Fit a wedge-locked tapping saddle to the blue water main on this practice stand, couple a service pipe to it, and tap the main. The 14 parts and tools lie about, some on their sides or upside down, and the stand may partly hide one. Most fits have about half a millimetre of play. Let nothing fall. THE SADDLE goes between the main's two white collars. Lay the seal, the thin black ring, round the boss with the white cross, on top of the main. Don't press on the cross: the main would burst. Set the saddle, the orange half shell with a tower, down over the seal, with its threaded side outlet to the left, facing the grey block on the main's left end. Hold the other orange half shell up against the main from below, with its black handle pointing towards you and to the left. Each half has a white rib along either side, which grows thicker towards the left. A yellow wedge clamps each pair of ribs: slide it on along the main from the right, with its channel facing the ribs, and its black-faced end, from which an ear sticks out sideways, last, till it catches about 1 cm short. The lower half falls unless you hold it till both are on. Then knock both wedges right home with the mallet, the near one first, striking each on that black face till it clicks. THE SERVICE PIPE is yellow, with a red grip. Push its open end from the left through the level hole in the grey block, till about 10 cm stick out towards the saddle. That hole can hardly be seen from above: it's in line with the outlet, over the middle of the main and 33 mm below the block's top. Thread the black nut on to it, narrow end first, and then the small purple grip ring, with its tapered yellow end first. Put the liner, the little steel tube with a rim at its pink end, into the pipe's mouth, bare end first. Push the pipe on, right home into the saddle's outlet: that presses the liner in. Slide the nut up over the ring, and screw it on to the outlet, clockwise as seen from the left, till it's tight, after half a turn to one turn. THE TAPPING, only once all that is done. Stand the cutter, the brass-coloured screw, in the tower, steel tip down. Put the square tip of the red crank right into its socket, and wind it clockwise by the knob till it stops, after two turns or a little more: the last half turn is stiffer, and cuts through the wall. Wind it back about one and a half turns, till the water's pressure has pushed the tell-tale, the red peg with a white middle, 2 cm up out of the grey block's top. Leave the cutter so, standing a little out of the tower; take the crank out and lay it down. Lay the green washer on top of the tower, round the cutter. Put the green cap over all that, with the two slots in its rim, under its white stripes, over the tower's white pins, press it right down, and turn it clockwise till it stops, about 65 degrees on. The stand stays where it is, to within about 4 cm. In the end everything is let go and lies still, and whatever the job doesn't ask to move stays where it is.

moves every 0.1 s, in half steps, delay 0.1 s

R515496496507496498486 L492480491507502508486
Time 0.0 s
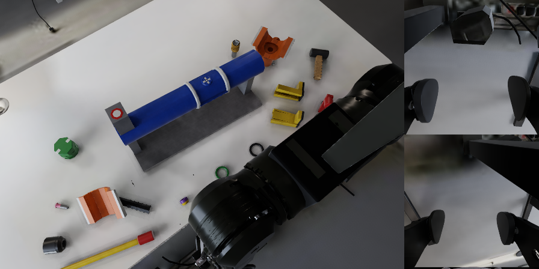C569 R563770302471595513416481450084e583665293 L510772252496599514422506437084e517668242

R532490487512494497486 L486460482513502512486
R565476483526490492492 L482426450519502521492
R602464483536486485500 L483404425523504527500
R616436494533490492500 L480388423526504529500
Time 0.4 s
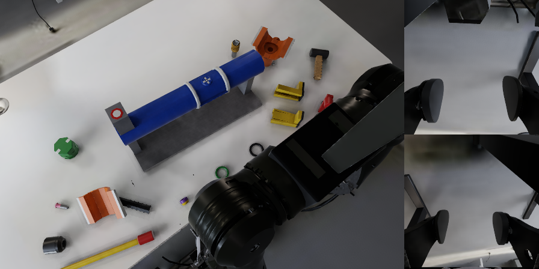C569 R568767305472592528418492443071e589663288 L504762252483595528421504439071e523663230

R614416510526494502500 L475382432525504526500
R609400524522498507500 L470378446523504522500
R605396523517500507500 L469376455522504521500
R589388518514500508500e601408478 L468374462519504519500
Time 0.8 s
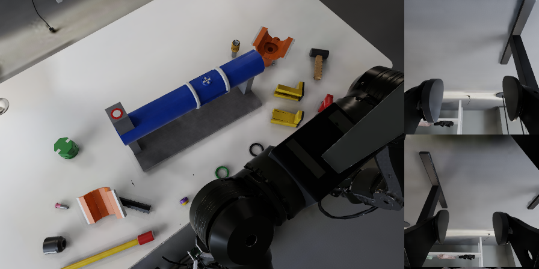C569 R586748312466582546420501440071e610650278 L495736242464580548420500440071e530645209

R579382518512500507500e592402483 L470374463515502513500e500402433
R564378517510498507500 L469372467513502509500e495398439
R557376517510498507500 L470374470508506509500
R549374518510498507500 L461372482507504510500
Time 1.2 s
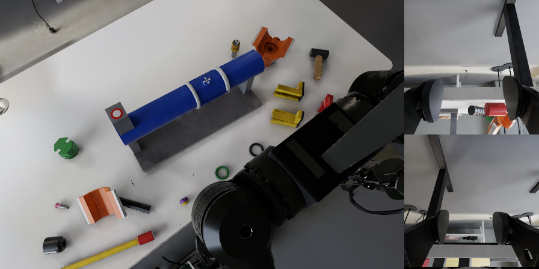C569 R595728318461575553420501440071e623635275 L488714238457572555420499440071e531630199

R546372519508500506500 L456372490508502509500
R539370531509500504500 L444374506507502508500
R534370542512500504500 L435380517504504508500e540466507
R520372560513502502500e499428464 L432390539502506507500
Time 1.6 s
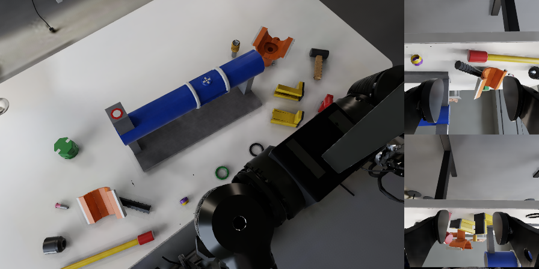C569 R602699328457566561419502441071e631616272 L476686239455565561419498442071e530615194

R512374571512502501500e471472434 L430400551499504504500
R493386577507502500500 L430412568496508499500e449512485
R474402575500496497500 L423420575496508499500e419524482
R458416584495490496500e524504548 L414432583497508500500
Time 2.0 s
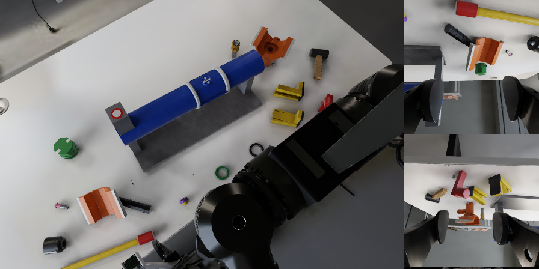C569 R600678342457565562419503441071e632610271 L462669249456567559419498441071e524615193

R455418598498492496500e531514575 L407442588497510500500
R451430610498494499500 L409464590497514498500e349550513
R447440615498492499500 L409480587497514498500e352552532
R446462614497490498500e518534640 L413488575500508500500
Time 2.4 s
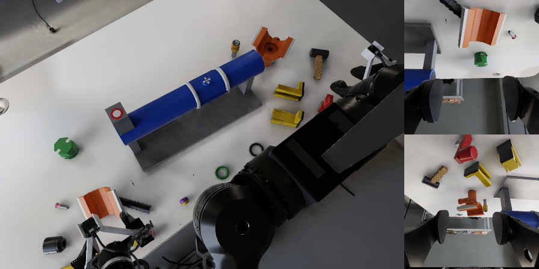C569 R594666358457569559420502440071e636611284 L447662262460571558417500444071e502620193

R445478611497488498500e503538641 L425494564499508502500
R452484606500492500500 L447498548499506502500
R458490591500492500500 L461498536500506500500
R468494563500492500500 L480498520
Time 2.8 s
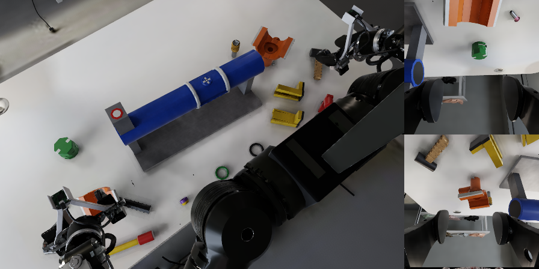C569 R585663380456572554423501436071e638615309 L434661274463571560415501447071e483623199

R476494547502494501500 L490498507
R485496524e493504527
R493500510e496508509
R498500503
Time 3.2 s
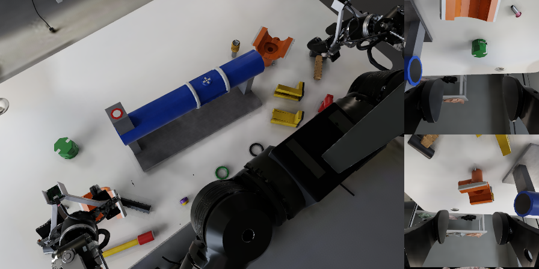C569 R581662386454571553425501434071e637613318 L433661274463571560415500448071e480622200

hold
R503502500
R504502498
hold
hold
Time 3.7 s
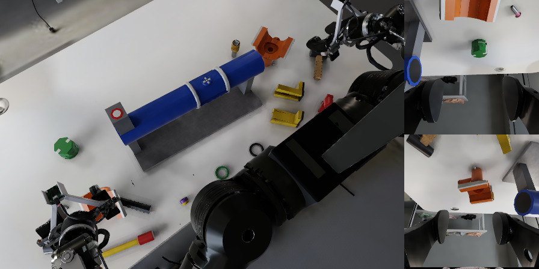C569 R581662386454571554425501434071e636614318 L433661274463571560415500448071e480622200

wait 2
R490514483497492500500
R479526465496484499500
R463550435494470498500
R450564413492456497500
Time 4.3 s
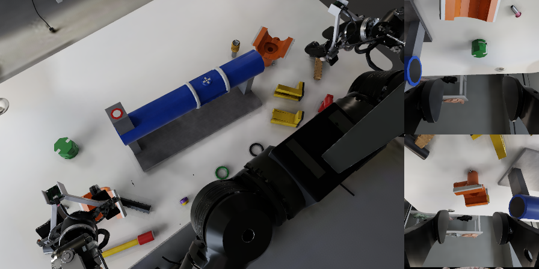C569 R578667381449571548433501426071e636614318 L433661274463571560415500448071e480622200

R443574398492448497500
R440572399497446498500e492518514
R436566401498446499500e487532518
R432558407500446503500
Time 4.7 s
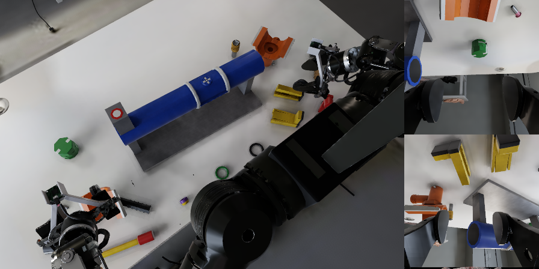C569 R568683360439576523464500407071e635618320 L433661274463571560415500448071e480622200

R432558407499446504500
R432558410499446504500
R434558411501448506500
R437558414502448504500
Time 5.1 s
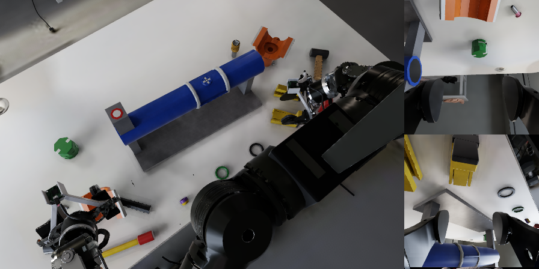C569 R558694342436577500499499400071e631627321 L433661274463571560415500448071e480622200

R447550424500454503500
R453542436500460503500e463542523
R466530458503472502500e472522531
R477520473504476501500
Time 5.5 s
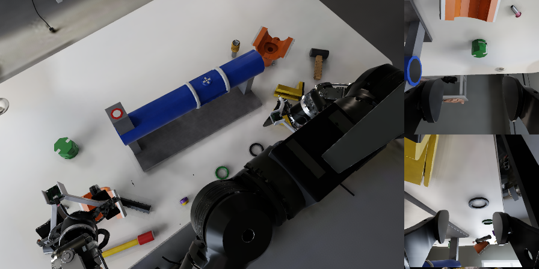C569 R550706324440577478532498405071e624638322 L433661274463571560415500448071e480622200

R488508493504488501500
R491502498
hold
hold
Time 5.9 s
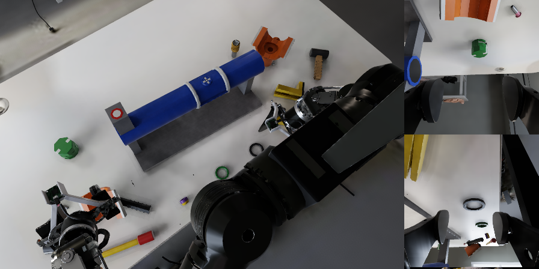C569 R548707324441577477536500407071e622640323 L433661274463571560415500448071e480622200

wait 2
R486514489
R470528480
R464532478
R465528484e472524511
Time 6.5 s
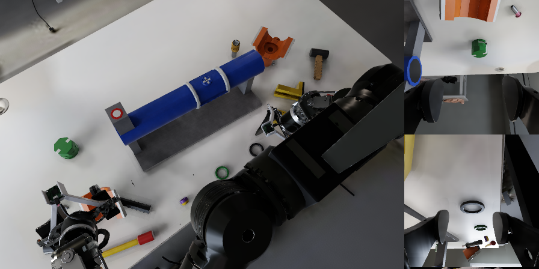C569 R545710322441577476537500407071e620643322 L433661274463571560415500448071e480622200

R479516495e484508518
R490504500
R495498506
hold
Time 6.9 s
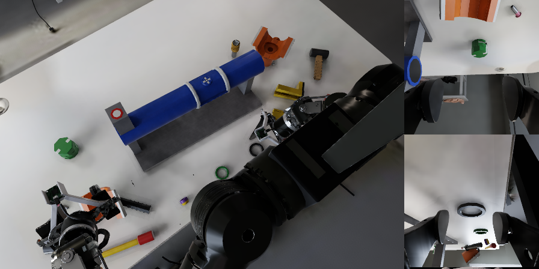C569 R542714320441577477538501407071e617646324 L433661274463571560415500448071e480622200

hold
hold
R499500502
R499502502
R500504500
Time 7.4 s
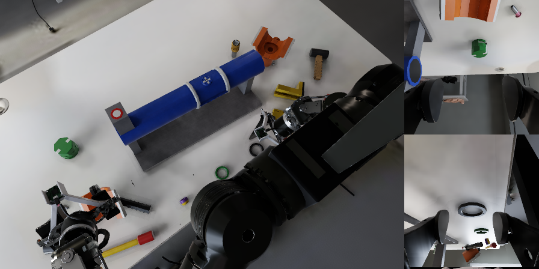C569 R542714320441577477537500407071e616646324 L433661274463571560415500448071e480622200

R498506499
R498506499e497494518
R498506499e497492520
hold
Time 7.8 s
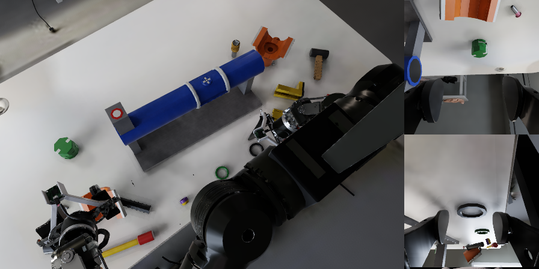C569 R541714319440576477536500407071e616646325 L433661274463571560415500448071e480622200

R504504505
R502506501
R503506500
R503506500
